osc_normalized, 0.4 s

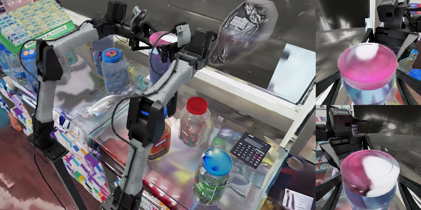R 486 -58 393, 32 94 -15, 95 -32 0, 98. L 485 20 389, 33 -93 -17, -94 -33 1, 98. Camera -188 -531 852, 57 45 -69, 62 -78 0

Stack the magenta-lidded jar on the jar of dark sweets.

[-0.009, 0.003, -0.110, -0.001, 0.023, 0.013, -0.90, 0.010, -0.021, -0.112, 0.006, 0.022, 0.005, -0.90]
